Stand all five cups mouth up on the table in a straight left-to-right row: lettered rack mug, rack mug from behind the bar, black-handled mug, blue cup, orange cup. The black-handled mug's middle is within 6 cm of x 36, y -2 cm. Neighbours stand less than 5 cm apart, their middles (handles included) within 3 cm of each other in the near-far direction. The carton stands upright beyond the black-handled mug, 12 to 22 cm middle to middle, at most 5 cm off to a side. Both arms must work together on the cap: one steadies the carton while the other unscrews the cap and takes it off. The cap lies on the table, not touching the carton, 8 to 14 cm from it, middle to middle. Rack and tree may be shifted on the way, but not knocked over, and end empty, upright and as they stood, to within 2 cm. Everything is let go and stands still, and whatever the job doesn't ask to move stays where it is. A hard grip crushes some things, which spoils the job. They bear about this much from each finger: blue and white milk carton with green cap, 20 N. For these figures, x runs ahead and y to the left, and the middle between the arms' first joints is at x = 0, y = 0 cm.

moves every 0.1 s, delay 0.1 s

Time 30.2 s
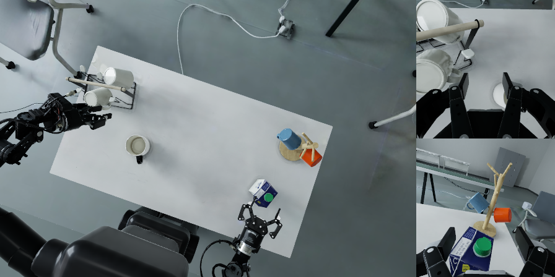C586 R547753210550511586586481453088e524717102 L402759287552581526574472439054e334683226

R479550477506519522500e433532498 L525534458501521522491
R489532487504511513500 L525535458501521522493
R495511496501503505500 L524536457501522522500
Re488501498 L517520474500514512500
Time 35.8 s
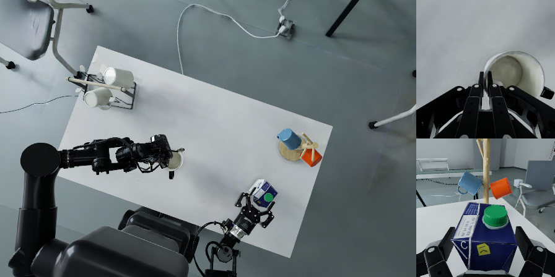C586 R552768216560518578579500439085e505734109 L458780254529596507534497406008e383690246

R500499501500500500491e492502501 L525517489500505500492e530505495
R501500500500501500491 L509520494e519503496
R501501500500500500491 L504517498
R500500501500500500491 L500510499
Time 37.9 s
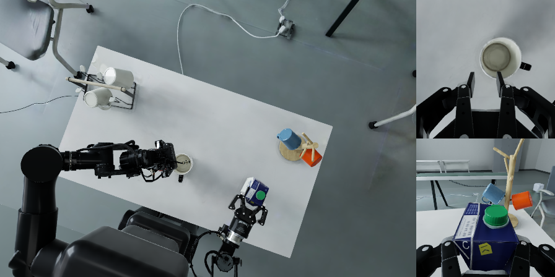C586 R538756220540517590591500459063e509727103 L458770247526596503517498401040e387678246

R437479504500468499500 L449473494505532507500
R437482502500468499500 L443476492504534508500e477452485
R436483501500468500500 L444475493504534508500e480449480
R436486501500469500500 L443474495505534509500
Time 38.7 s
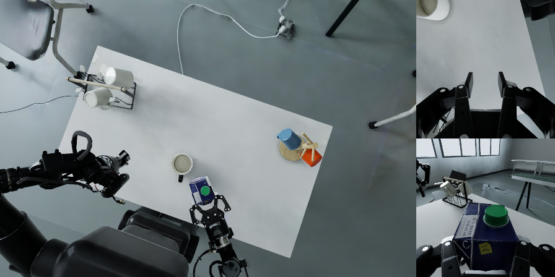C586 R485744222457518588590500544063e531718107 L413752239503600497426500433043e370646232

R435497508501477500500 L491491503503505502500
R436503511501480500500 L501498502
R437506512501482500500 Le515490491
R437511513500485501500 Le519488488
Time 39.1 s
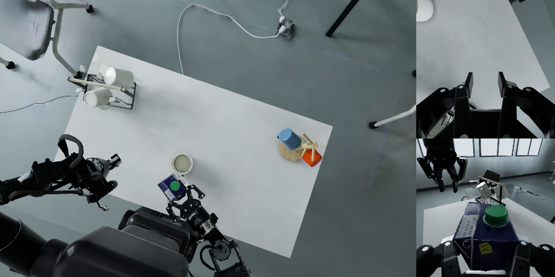C586 R459745225432518571572499569063e531730123 L408749238500600499419499441043e371638225

R438513515500488501500 L499498503
R439518517500490501500
R441520518500492501500e472518545 Le516492490
R443524519500495500500 Le521490488
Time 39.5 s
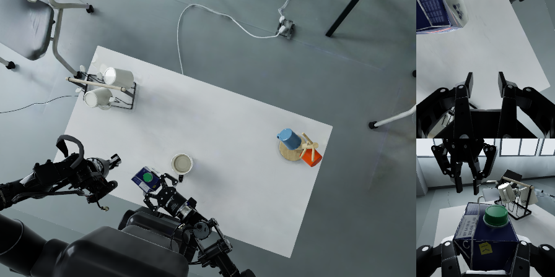C586 R435752231421518559560500580063e521740140 L408749238500600499419499442043e375636222

R445526519501496500500 L499499502
R455526516
R465526513e479501530
R480523507e492498524 Le517493490
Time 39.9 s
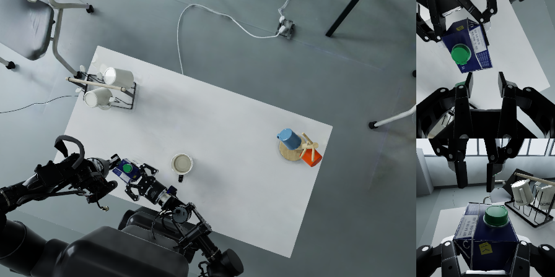C586 R415762238419517556557500582063e509745154 L408749239499600500419499442043e379634220

R490519502 Le519493490
R497511501
R499503501
hold
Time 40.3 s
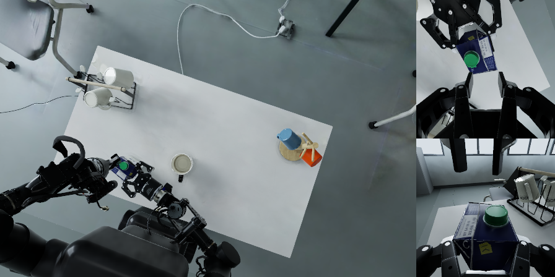C586 R411768239419517556557500582063e507744159 L408749239499600500419499442043e383632218

hold
hold
hold
hold
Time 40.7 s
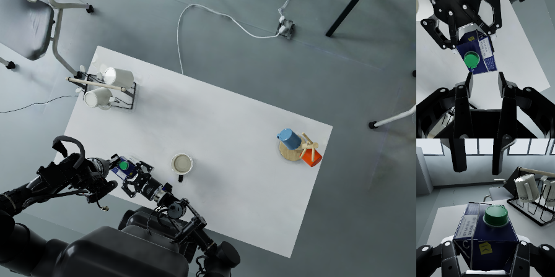C586 R411768239419517556556500583063e507744159 L408749239500600500419499441043e384632218

hold
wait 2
L512509503
L524518506
L521523505
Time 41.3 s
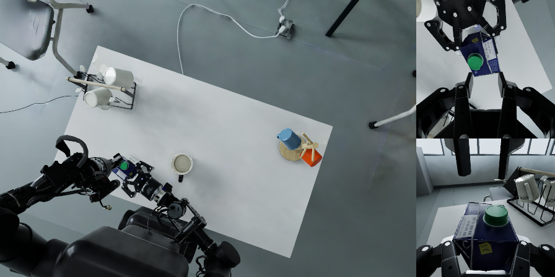C586 R411768239419517556556500583063e507744159 L411751240500600500419500441043e387633219

L513523503e526514511
L505521501e520512508
L500519500
L499511499500500500495
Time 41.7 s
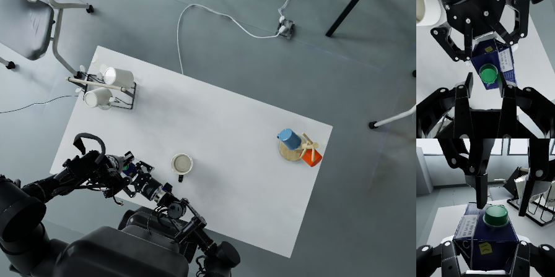C586 R411768239419517556556500583063e507744159 L416759241500600500419500441043e395639224

L499504500500500500495
L499501500500500500489
L499501500500500500489
L500500500500500500489
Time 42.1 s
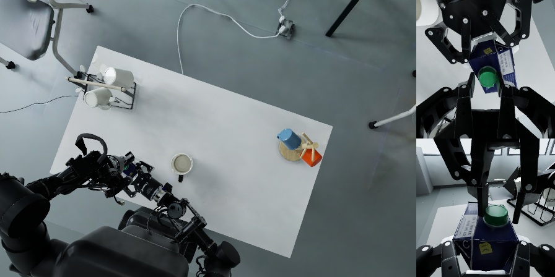C586 R412768239419517556557500582063e507744159 L416761241500600500419500441035e396640225

L501500501500499500489
L501500501501499500490
L501500501501500500495
L501500501500500500495
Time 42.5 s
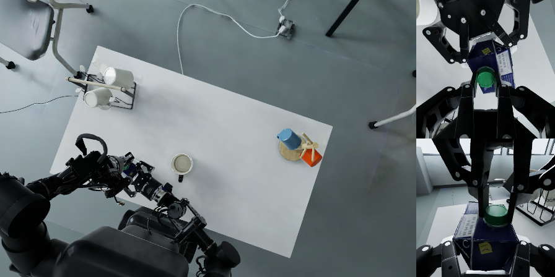C586 R412768240419517556557500582063e507744159 L416761241500600500419500441030e396640225

L501500501500500500495
L501500501500500500505
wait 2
L501500501500479500500
L501500501500457500500
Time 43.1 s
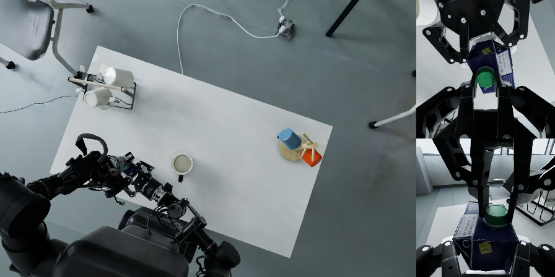C586 R412768240419517556557500582063e507744159 L416761241499600500423499436030e396640225

L501500501501450499500
L501500501501451499500
L501500501500451500500
L501499501500450500500
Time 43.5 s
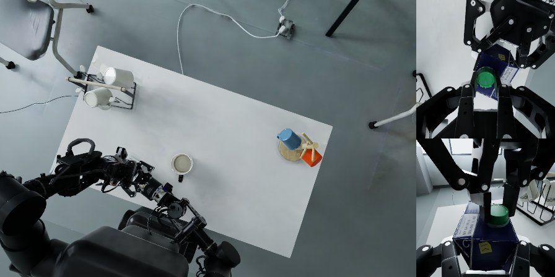C586 R412768240419517556557500582062e507744159 L416761240500600500484500401030e394640226

L501499501500450499500e489501504
L501499501500451499500e492500502
L501499501500451499500
L501500501501451500500
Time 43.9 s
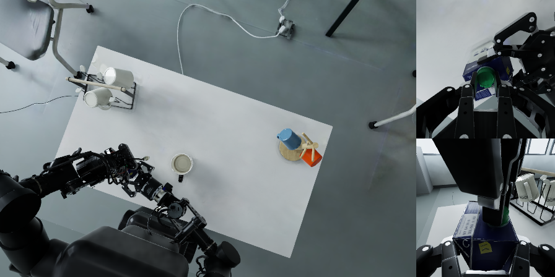C586 R412768240419517556557500582062e507744159 L416761240500600499556499417030e392640227

L501501501501451500500
L500501501501451500500
L500500500500450500500
L500500500500451500500e499500500
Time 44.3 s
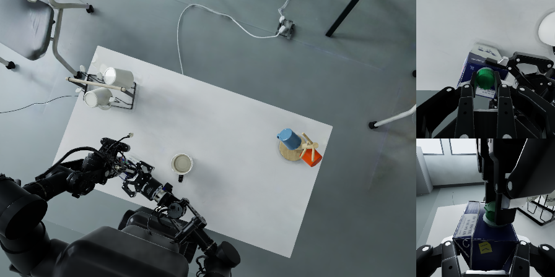C586 R412768239419517556557500582062e507744159 L416761241500600500599500487031e395639224

L500494500500472500500e493497499
L501489500500493499500
L502483502
R501500502 L501480500
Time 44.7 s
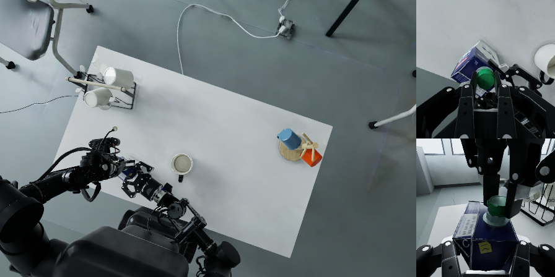C586 R411768239418517555556500583062e507744159 L416758241500600500599500510031e394638223

R501500502 L501487500
R501500502 L501495500
hold
hold
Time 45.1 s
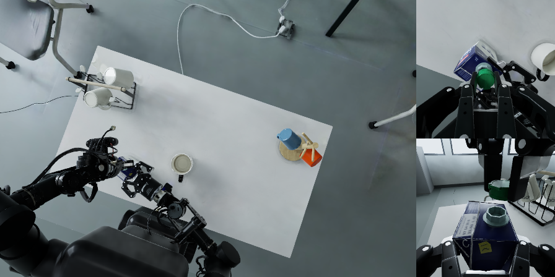C586 R411768239419517555556500583062e507744159 L416754241501600500599499510031e391634220

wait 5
R502492502 L489488500
R504485504 L477476500
R515480515500504500500 L484482502
R523480524500507500500e517493512 L497493502e501495492
R534482534500508500500e521490517 Le509498495
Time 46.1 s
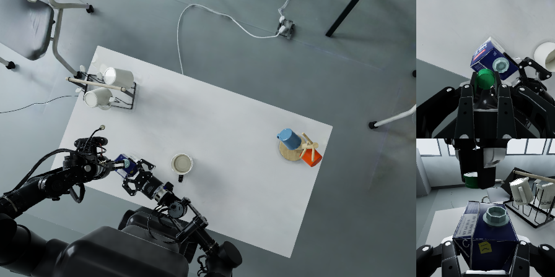C586 R417761245422517560562502579062e510743161 L411748241502600499599499511031e386631216

R539485539501508498500
R546487542501506499500 L515517514506512500500
R547488540500503500500 L532534527511524498500
R553493538500500499500e527479522 L539542528510529498500
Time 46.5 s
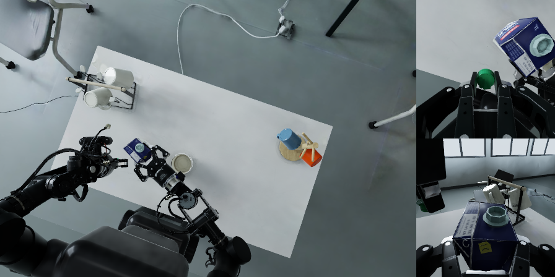C586 R431756259427517566567501574062e516739166 L415751246503600507600498499031e390634218

R555496534501498499500e528476523 L538544527508529498500
R559503529501498497500 L538544528506528499500
R560508524 L538544528504527499500e517548531
R561513520500504499500 L539545528503526500500e512553530
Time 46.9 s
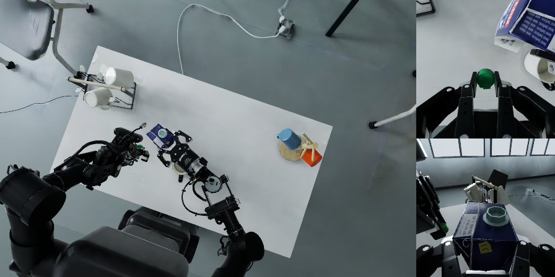C586 R452756271425517564565501576062e525732173 L431768259511598517591497458031e402648230

R560516517500509499500 L538545527502523500500
R547520511500510499500 L536545524500520501500
R537522507500510500500e504498499 L533545523500517501500e513562512
R520521503499506500500e501498503 L523542516500512501500e505557509
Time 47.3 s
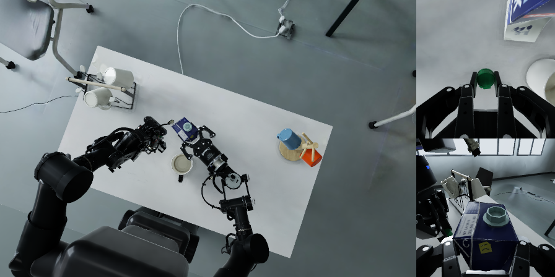C586 R475763278434516573574500567062e528730174 L448786272516598516570500428031e408671238

R509519501 L515538508499506501500
R502508501 L507530500498503501500
L504522497
R499499500500500500525 L500512497e495514502
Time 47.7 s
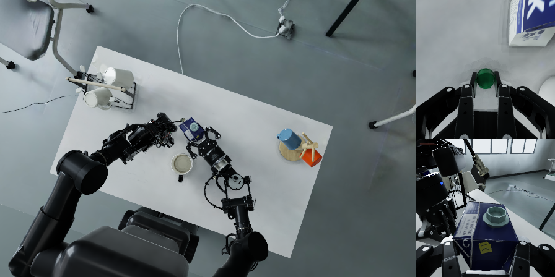C586 R477768278436518574576500565062e527730174 L452797275516598514566500425031e410686240

R499499500500500500525 L501505497e494507503
R500500500500500500518 L501502498
hold
hold
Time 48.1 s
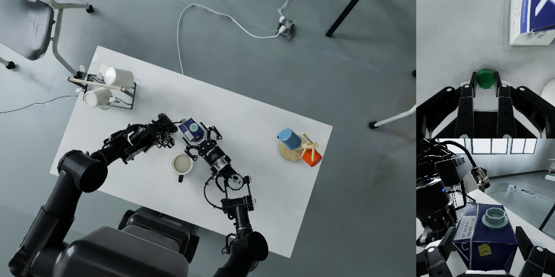C586 R477768278436518574576500565087e527730174 L452799275516598513566499425031e408689240

hold
hold
L500500499500500500516
L500500499500500500516
L500500499500500500512
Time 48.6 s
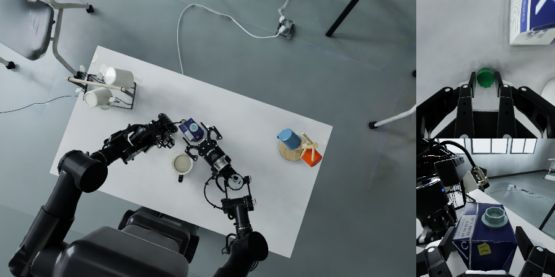C586 R477768278436518574576500565087e527730174 L452799274516598513566500425043e408689240

hold
hold
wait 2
R507498491
R515495483
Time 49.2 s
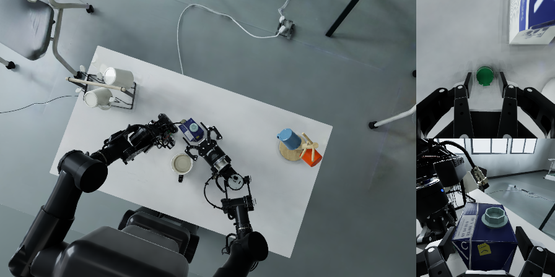C586 R477767277435517574575500566087e529729174 L452799274516598513566500425045e408688240

R522496478e525491479 L493486501501498499540
R522492477e526488479 L486471501501495499540
R521489474 L471464509502488497529e460465513
R523486474 L461465515503483495510e449467513
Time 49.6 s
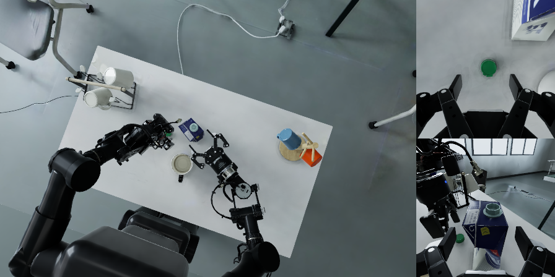C586 R484764269435517574575500566087e537726166 L448792274516597515570500429081e403681242

R515492485 L449467518505477494500
R507499495 L446466519507475493500
L443466517508475493500
L443466517510475492500
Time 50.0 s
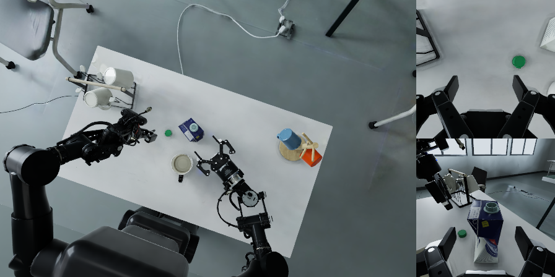C586 R489760264435517574575500566087e542723161 L428779281518594529589498454086e383669244

Re504495503 L443468516512475490500
Re504494503 L442471517513474488500
L441478521511472485500
L441484524509471483500
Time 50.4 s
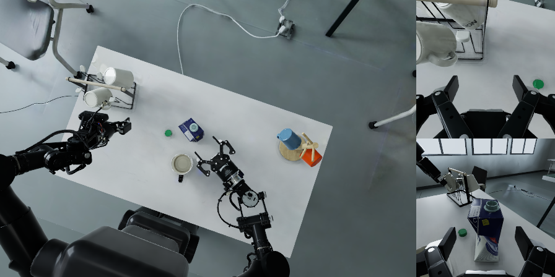C586 R489761264435518574575500566087e543722161 L406766289517584552598488487086e362662239

L440492529505468481500
L441499531501467479500
L463500521501480487500
L485501506501494497500
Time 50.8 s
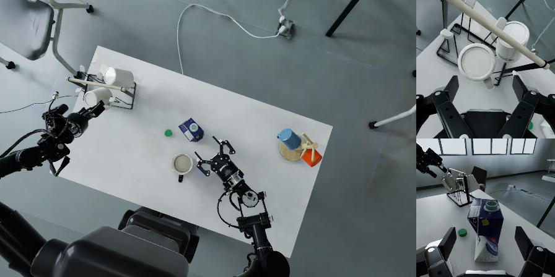C586 R489761264435518574575500566087e543722161 L384763300513576563589463526086e346666232

hold
hold
hold
R481485499505489491500 L502510508
R461470498510478483500 L503519515
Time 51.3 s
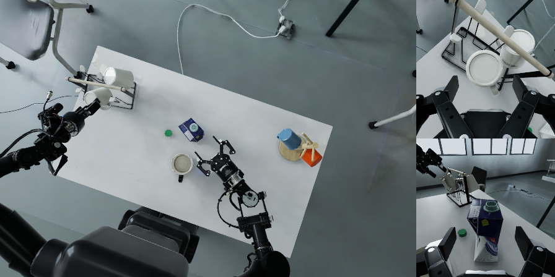C586 R487760263433520571572495569087e543720164 L383764302513575564588461528086e346668233

R452459499512474480500 L503522516
R453461498512474479500 L503521514
R453461498512474479500 L503518512
R452462498512474479500e492457544 L503516511
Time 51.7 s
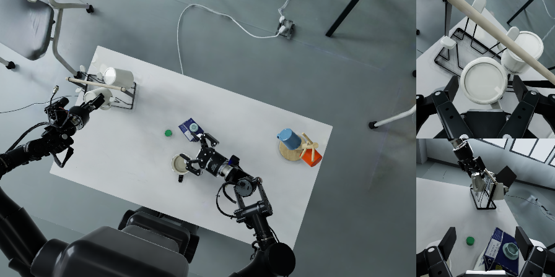C586 R470746263419530550541468585087e544710174 L384771308513575564588461528086e350672237

R451462497512473479500e485451547 L502509506499501500470
R452462497513473479500 L501504501499501500470
R471477499508484488500 L500501500500500500479
R490493500502495495500e493482510 L500500501500500500485
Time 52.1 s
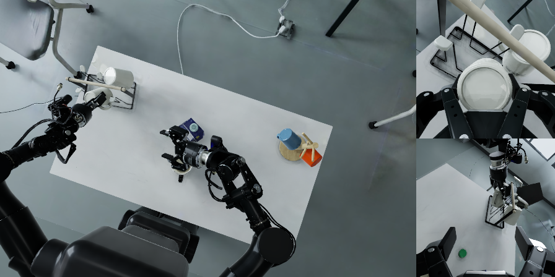C586 R451730261416547526497447585087e538693191 L384774310513576564588461528072e352674238

R501504499 L498493498500500500485
L496487495500500500485
L494479495
Re499486502 L493476495
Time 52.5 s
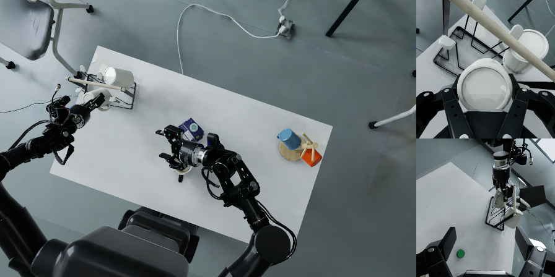C586 R451731261416549526496448585087e537689193 L383771308513577563588462528072e350672237

Re498482503 L492472494
R501502500 L491469492
L495463489503502500490
L500459487506505501490
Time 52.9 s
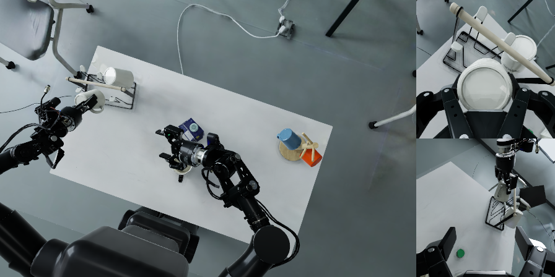C586 R451731261417549526495448585087e536685194 L380759303513576563589463526072e343666229

Re497483503 L515456482512512503490
Re496481503 L527456478516518505490
L540459472520525506490
L545460471523529506490
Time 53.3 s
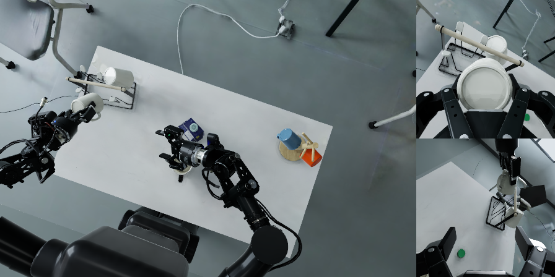C586 R451732261417549525495448585087e536682194 L387745296522565572594467500072e335662220

L549466467524531504490e483510482
Re496486502 L549470467525532503490e488511488
Re496484503 L548483465523533502490
L548490465523534502490
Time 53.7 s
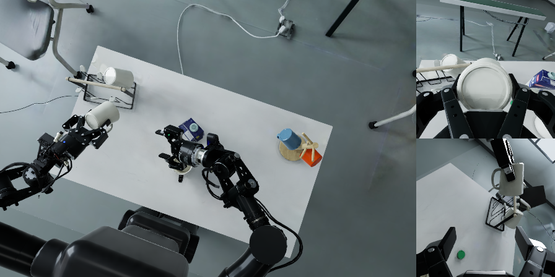C586 R451732261417549525495448585087e535680195 L411730281559537572580486442072e331665217

L548500464523535502490
L548506464522535502490e521513532
L549513463521536503490e518525530
Re495487502 L547515465522535502490
